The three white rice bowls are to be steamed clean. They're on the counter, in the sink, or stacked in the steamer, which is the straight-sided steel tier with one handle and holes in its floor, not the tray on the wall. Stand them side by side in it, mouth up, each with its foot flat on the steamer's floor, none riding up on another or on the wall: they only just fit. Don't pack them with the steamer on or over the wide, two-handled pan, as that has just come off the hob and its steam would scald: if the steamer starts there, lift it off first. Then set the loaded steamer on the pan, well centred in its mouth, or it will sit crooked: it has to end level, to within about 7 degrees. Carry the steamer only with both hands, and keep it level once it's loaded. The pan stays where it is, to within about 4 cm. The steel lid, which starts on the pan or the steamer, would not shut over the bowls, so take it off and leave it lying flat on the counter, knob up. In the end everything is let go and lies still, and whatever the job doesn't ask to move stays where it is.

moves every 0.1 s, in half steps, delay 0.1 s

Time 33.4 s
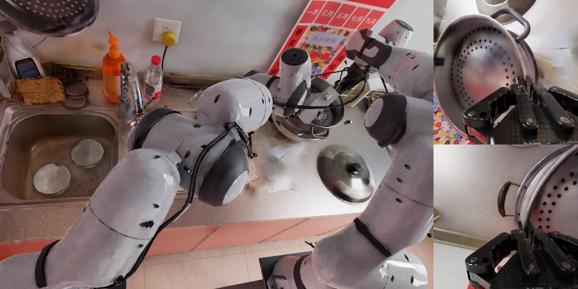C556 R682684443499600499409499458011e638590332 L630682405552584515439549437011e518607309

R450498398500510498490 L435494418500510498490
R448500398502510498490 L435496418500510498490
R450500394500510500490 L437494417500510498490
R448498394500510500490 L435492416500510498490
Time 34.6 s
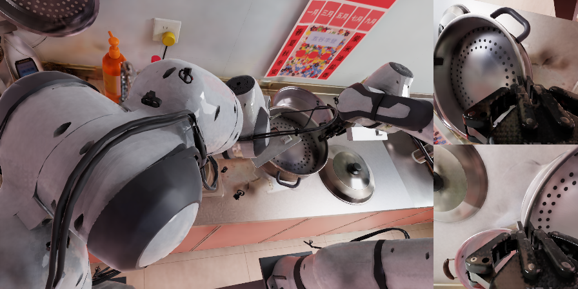C556 R648682379499600499402499481011e632559277 L589680354554584503427549453010e490567280

R472536442502506498490 L466528453500506498490
R488562470 L485552476
R503582496 L500574498
R503584505 L501576506
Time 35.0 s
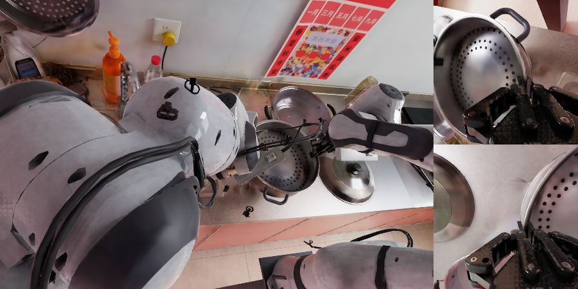C556 R642691368499600499401499484011e632559270 L582689345554584500425549456010e489565276

R505574505 L503566506
R506568503 L503560505
R506546503 L503538505
R505530505 L503522506
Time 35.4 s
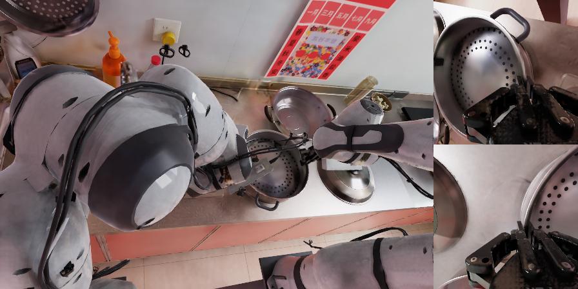C556 R642706368500600499401499484011e631560283 L582704345554584500425549455010e488572290

R505518505 L503510506
R506520503 L503512505
R504514503500500500515 L501508504502500498524
R504504503500500500515 L501498504502500498524
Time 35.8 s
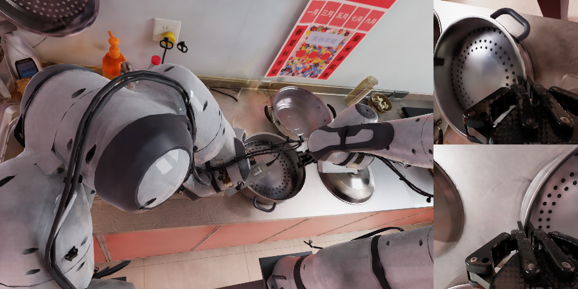C556 R642710368500600500401499484012e630561288 L582708345555584500425549455011e488575294

R500500500500500500515 L500500500500500500523
R500500500500500500506 L500500500500500500514
L500500500500500500506
hold
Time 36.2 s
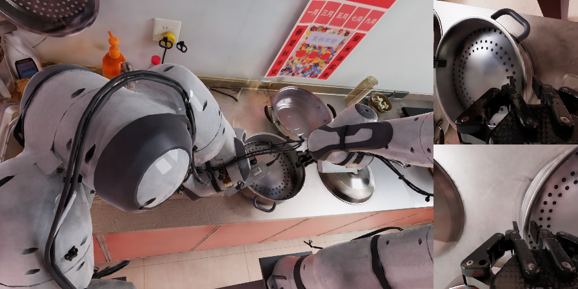C556 R643710368500600500401500484026e630561289 L583707345555584500425549456034e488575294

hold
hold
R500478500 L484478498
R500452500 L468458498
R506420513 L425448488501506504500
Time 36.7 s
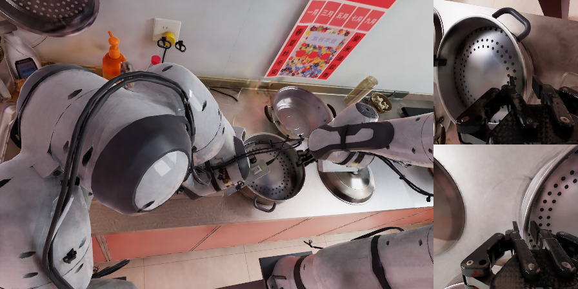C556 R642708369500600500401500484026e631561287 L581705346555584501425550456034e488573291

R513408522 L394458479501508506500
R514430528 L373480472501510508500
R511456524 L373494470501512506500
R507486511 L373500470501512508500
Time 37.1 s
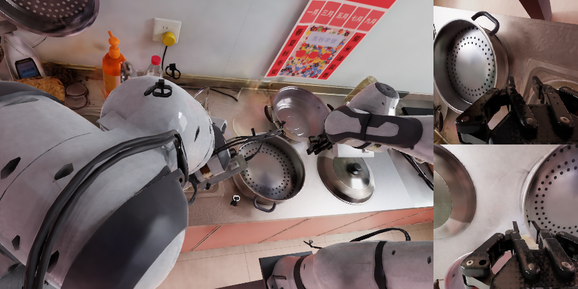C556 R645692374499600500401499484026e632559276 L558698342551586499420546461034e486563271

R504496503 L371500472503512508500
L371498472503512508500
L371500470503512508500
L370504478501514508500
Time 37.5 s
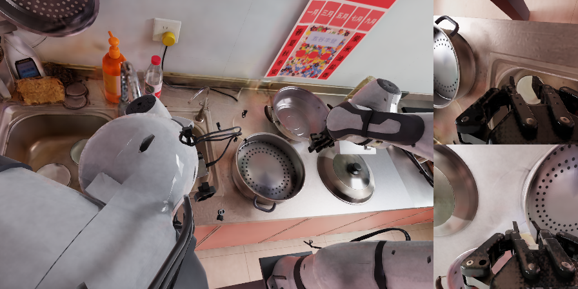C556 R645690375500600500401500484026e632559276 L530698336545589497414542470034e489560255

L369506484501514508500
L369516500503512508500
L371522512505512509500
L379534530503514508500
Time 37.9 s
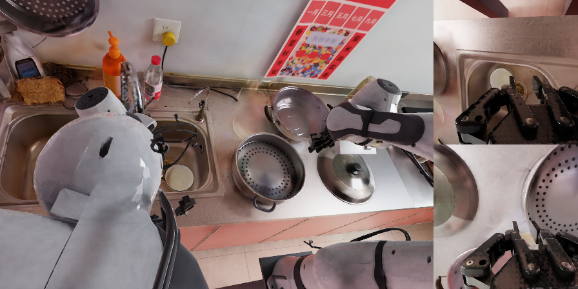C556 R645690375500600500401500484026e632559276 L499701335537593496409536480034e485560255

L381540542503514508500
L389546559505514509500
L396550564505512509500
L405554572505512509500
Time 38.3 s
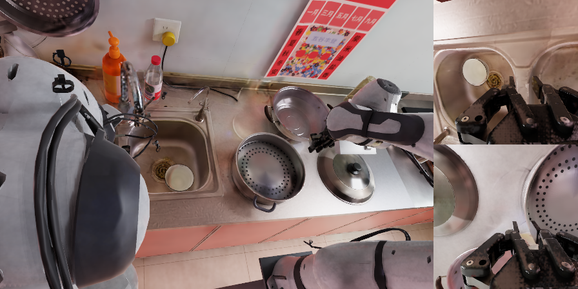C556 R645690375500600500401500484026e632559276 L477709344531595496405531490034e473562268

L401556575503512506500
L401554575503512506500
L403554575505512509500
L405554574505512509500
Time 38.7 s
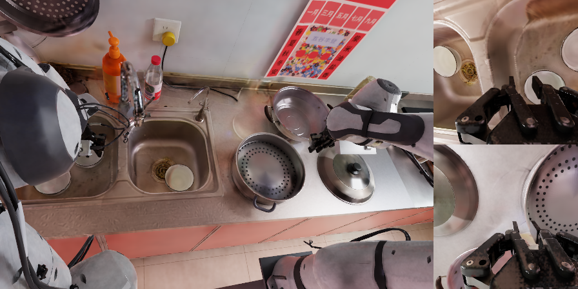C556 R645690375500600500401500484026e632559276 L456720360526597497403526499034e456571285

L405556572505512509500
L412560567503512506500
L421562560503510506500
L459560535501506504500
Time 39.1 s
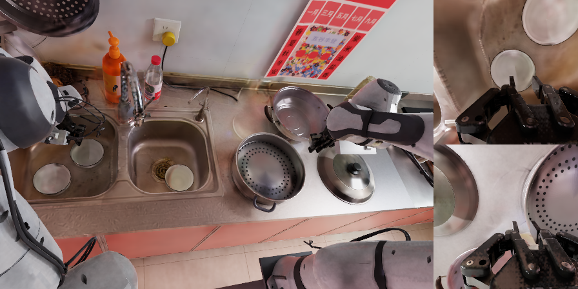C556 R645690375500600500401500484026e632559276 L437732374520598499402520508034e445583297

L484554516
L500530502
L497508504
L496496501
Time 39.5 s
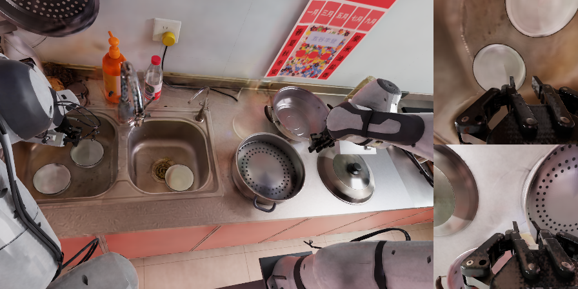C556 R645690375500600500401500484026e632559276 L433741377519598499402519510034e442591302

hold
hold
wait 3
L500522498
L500544498
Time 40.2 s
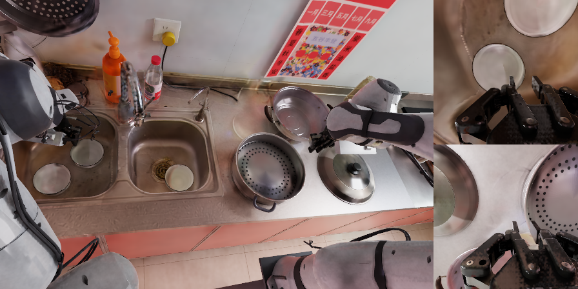C556 R645690375500600500401500484026e632559276 L433741377519598499402519510034e441592303

L500554500
L500548502
L498532502
L497528504
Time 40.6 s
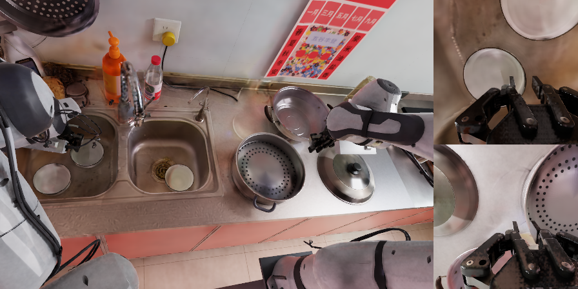C556 R645690375500600500401500484026e632559276 L433751376519598498402519510034e440598306

L499516504500500500466
L499506504500500500466
L500498502500500500469
L498498500500500500478
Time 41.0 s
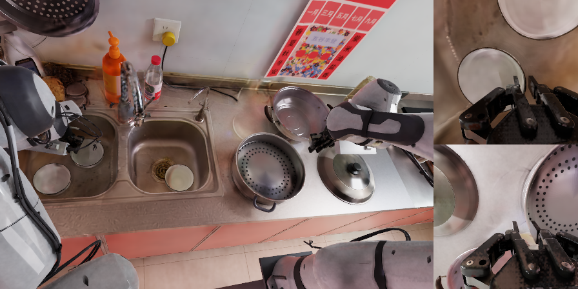C556 R645690375500600500401500484026e632559276 L433754377519598498402519510017e439600308

L500498500500500500488
L500498500500500500495
L500498500500500500495
L502470498500500500495
L505444495
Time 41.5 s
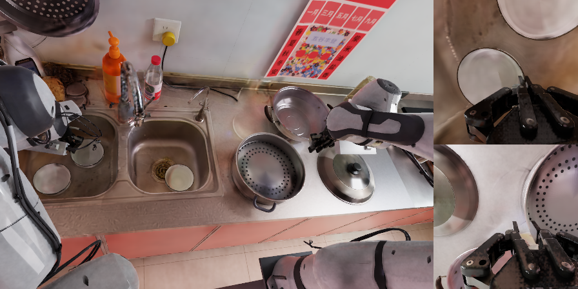C556 R645690375500600500401500484026e632559276 L433753377519598498402519510005e440597306

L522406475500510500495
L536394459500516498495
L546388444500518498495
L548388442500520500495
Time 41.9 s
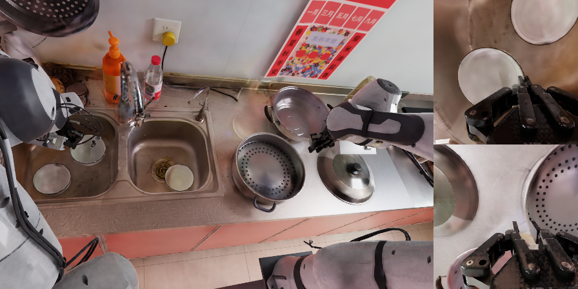C556 R645690375500600500401500484026e632559276 L439732370518598497404519520000e447582295

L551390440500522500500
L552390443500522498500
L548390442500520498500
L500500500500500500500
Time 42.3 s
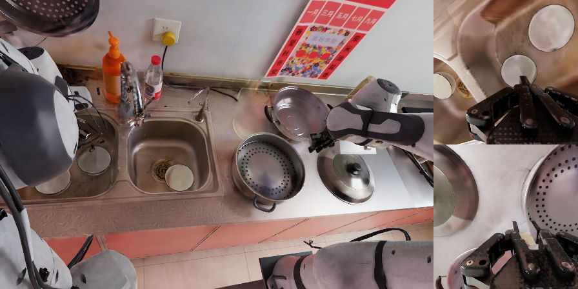C556 R645690375500600500401500484026e632559276 L448711359517598494408518535000e457569281

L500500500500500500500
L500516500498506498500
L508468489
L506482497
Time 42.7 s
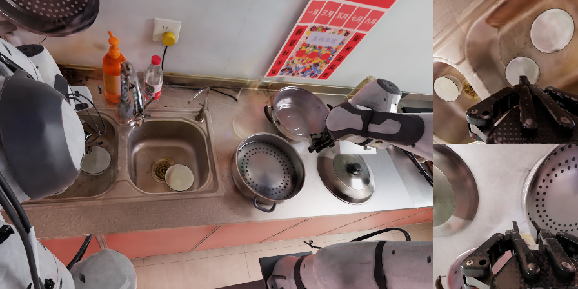C556 R645690375500600500401500484026e632559276 L448708358517598493409518537000e460567278

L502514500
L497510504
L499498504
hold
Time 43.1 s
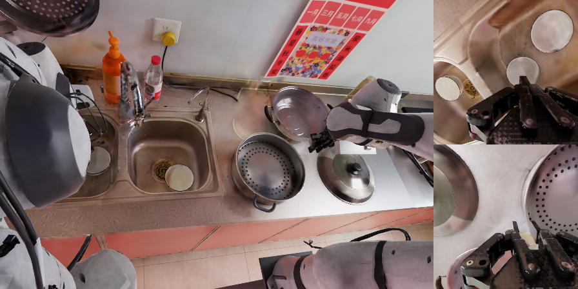C556 R645690375500600500401500484026e632559276 L449708358517598493409518536000e461566277

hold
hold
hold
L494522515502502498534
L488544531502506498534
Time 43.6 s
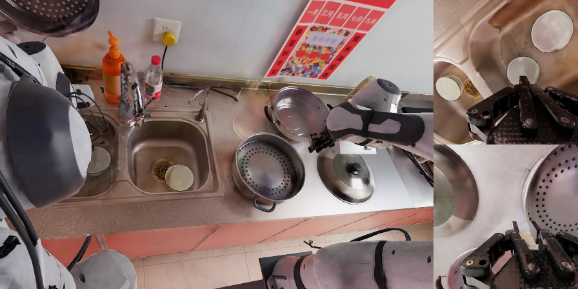C556 R645690375500600500401500484026e632559276 L449708358517598493409518537002e460567278

L476580553500510498531
L468598568500512500522
L470604569500512500513
L476598559500510500505
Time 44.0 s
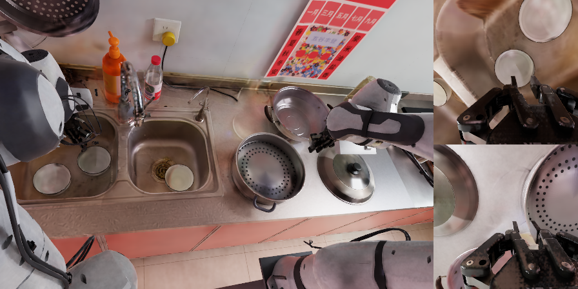C556 R645690375500600500401500484026e632559276 L445725369518598493412519543031e450577291

L485574534
L492556515
L496526501
L497506504
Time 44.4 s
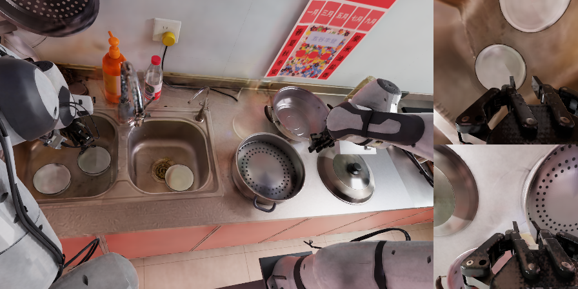C556 R645690375500600500401500484026e632559276 L442740375518598492413520546034e444590302

L497496504
hold
hold
hold
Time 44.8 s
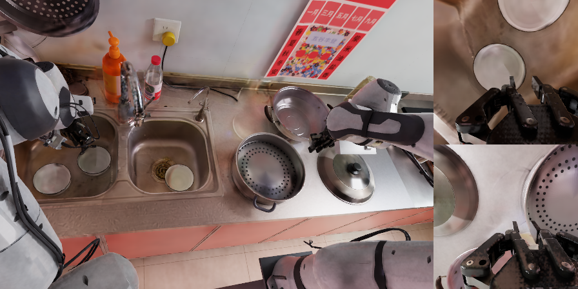C556 R645690375500600500401500484026e632559276 L442740375518598492413519546034e443591303

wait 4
L500522500
L500544500
L500556502
L499552504
L497536504
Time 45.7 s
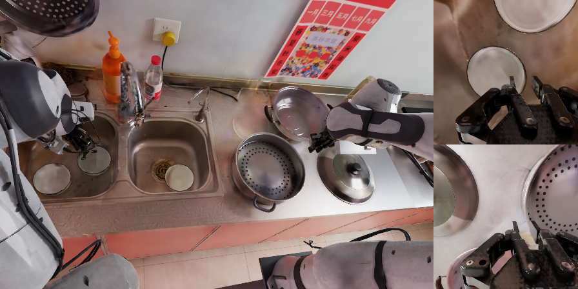C556 R645690375500600500401500484026e632559276 L442749374518598492413519546034e442595306

L499530504
L500518502502500500466
L500508502502500500466
L500500502500500500470
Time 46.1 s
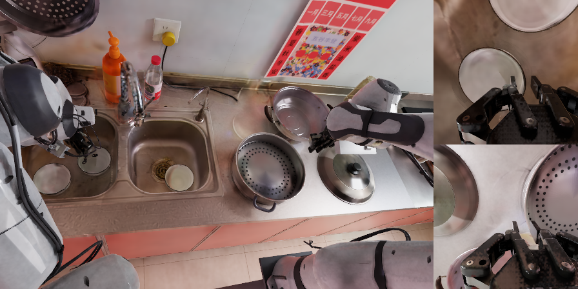C556 R645690375500600500401500484026e632559276 L442754375517598492413519546021e441599308

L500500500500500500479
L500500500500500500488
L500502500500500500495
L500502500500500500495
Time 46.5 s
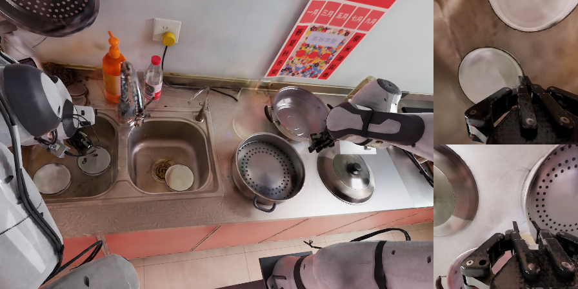C556 R645690375500600500401500484026e632559276 L442754375517598492413519546005e442598308

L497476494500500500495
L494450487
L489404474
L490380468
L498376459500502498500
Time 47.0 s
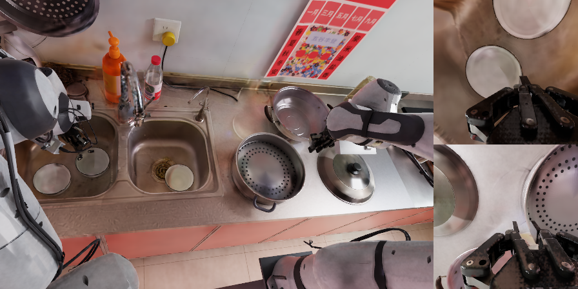C556 R645690375500600500401500484026e632559276 L440740372517598492413518546001e444589301

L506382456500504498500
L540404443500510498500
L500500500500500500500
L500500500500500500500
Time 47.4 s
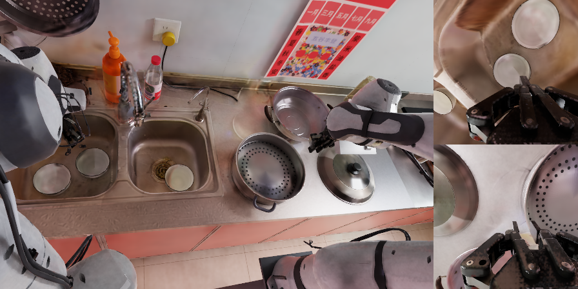C556 R645690375500600500401500484026e632559276 L442718364516598492415518549000e451573287

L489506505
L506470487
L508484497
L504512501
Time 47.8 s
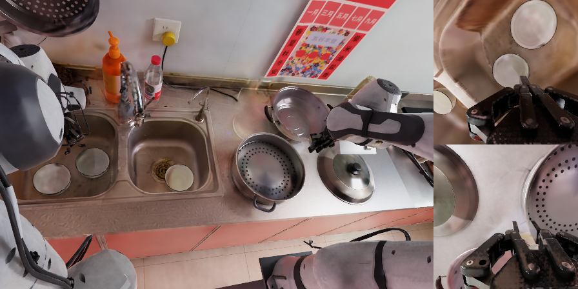C556 R645690375500600500401500484026e632559276 L441718364516598492415518550000e452573286

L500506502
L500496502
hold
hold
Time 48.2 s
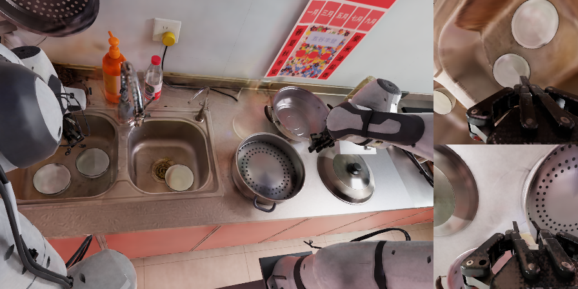C556 R645690375500600500401500484026e632559276 L441719364516598492415518550000e451574287

hold
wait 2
L499522508500498500534
L498544516500494500534
L497572524500492500530
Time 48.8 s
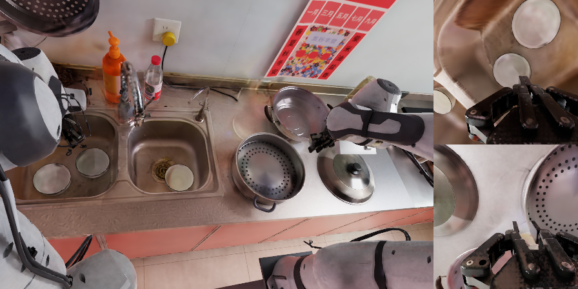C556 R645690375500600500401500484026e632559276 L441721365517598492415519549008e450575289

L496578530500492502522
L496578530500490502513
L496576530498490502505
L496570518
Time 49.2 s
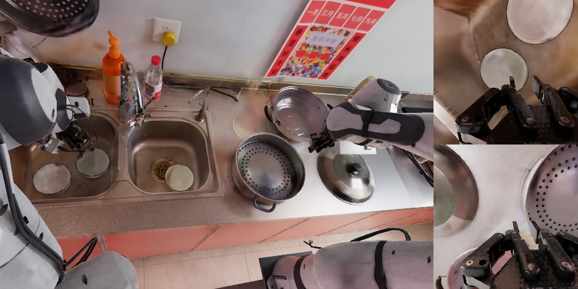C556 R645690375500600500401500484026e632559276 L441738370518598493412519542034e445586299

L494564511
L495548505
L495538503
L498530502
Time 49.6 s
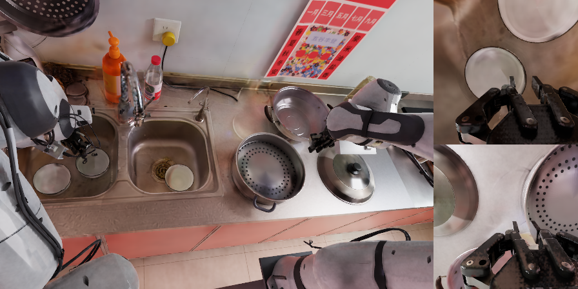C556 R645690375500600500401500484026e632559276 L441750371518598492411519541034e442595306

L498528502
L498516502500500502466
L497506504500500502466
L498498502500500502470
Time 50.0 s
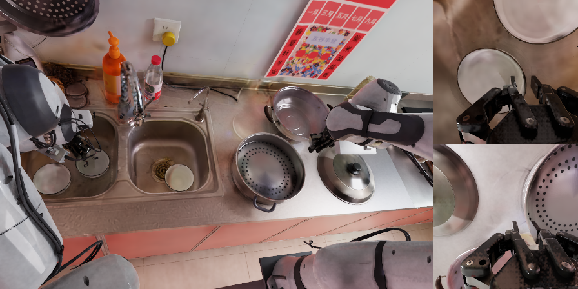C556 R645690375500600500401500484026e632559276 L441755372518598493411519541026e441599308

L498498500500500500479
L496498499500500500488
L498498500500500500495
L500498500500500500495
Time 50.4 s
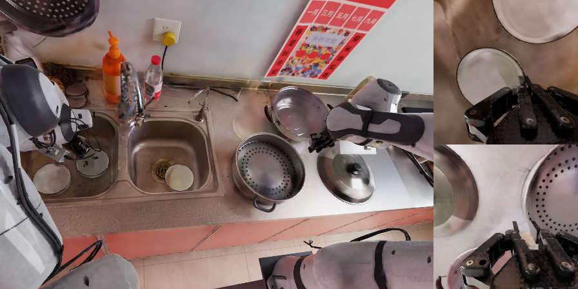C556 R645690375500600500401500484026e632559276 L441755372518598493411519541005e441599308

L500498500500500500495
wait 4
L500492500
L500484500
L500488500
L500496498
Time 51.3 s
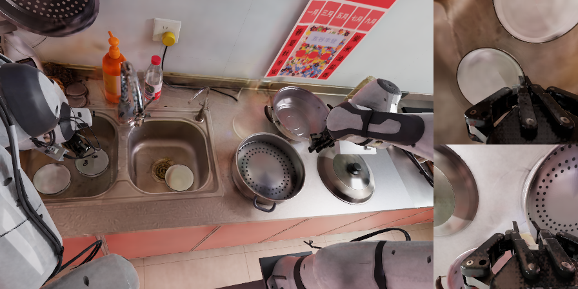C556 R645690375500600500401500484026e632559276 L441753372517598493411519541005e441598307

hold
hold
hold
hold
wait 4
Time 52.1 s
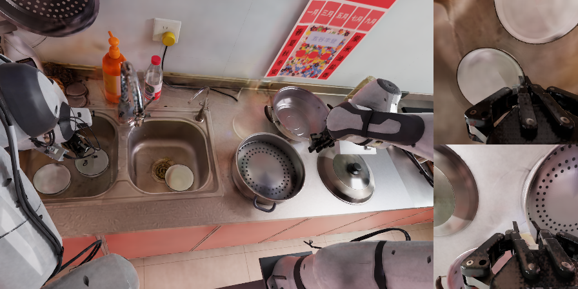C556 R645690375500600500401500484026e632559276 L441753372518598493411519541005e441596306

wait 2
L496474497
L491448493
L488416484
L487408478
L491408479
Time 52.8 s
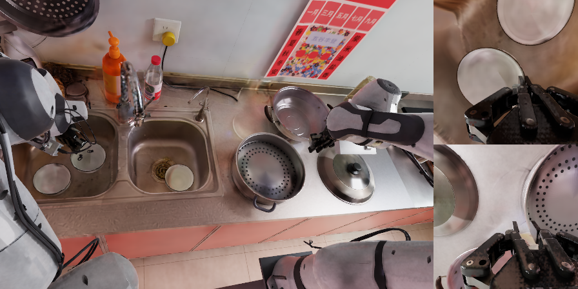C556 R645690375500600500401500484026e632559276 L438741371518598493411519541005e443589301

L491412481
L497412475500502500495
L506414469500504500495
L529416450500508500495
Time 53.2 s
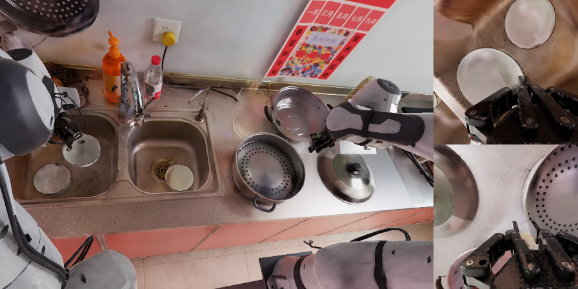C556 R645690375500600500401500484026e632559276 L437722367517598493411519542005e449577289

L547420438500514500495
L572430421500518500495
L585440415500520500495
L589444411500522502495
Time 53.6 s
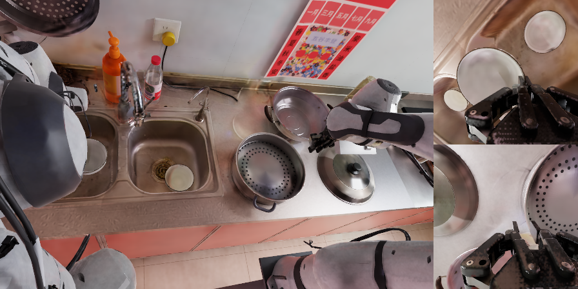C556 R645690375500600500401500484026e632559276 L448706354517598491417519552005e463565274

L587442413500522502495
L590442418500522500495
L596446422500522500495
L604452436500522500495
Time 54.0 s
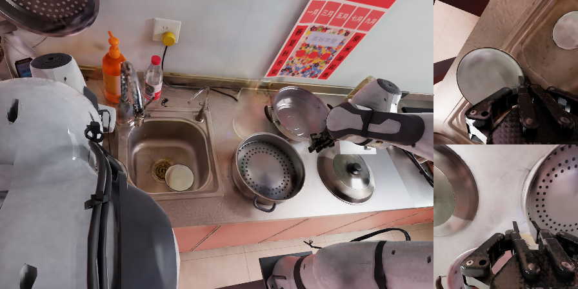C556 R645690375500600500401500484026e632559276 L467695336514598488428519566005e484560252

L612456447500524500495
L620466466500524500495
L624474479500522500495
L627482499500522500495
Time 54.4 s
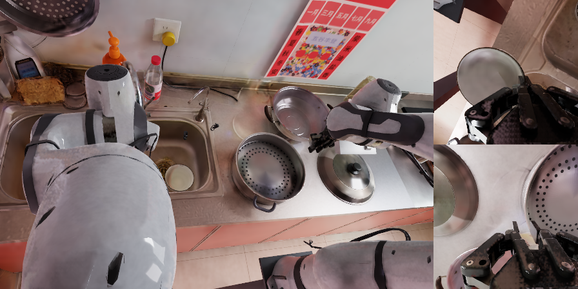C556 R645690375500600500401500484026e632559276 L492686327511598486442518579005e494562234

L628486512500522500495
L625494528498522500495
L624498535498520500495
L618500549500520500495
